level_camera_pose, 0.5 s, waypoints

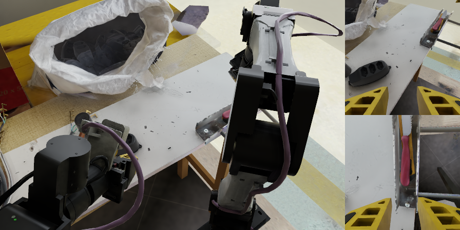R 177 549 535, 3 96 29, 56 23 -80, 27. L -101 510 313, 35 50 80, 92 -1 -40, 29. Camera 701, 0 78 63, 100 0 0
R544637384503596529556523420027 L475627328535550580592499460029

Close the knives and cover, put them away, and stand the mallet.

R544638384502595530556524420027 L475627328535550580592499460030
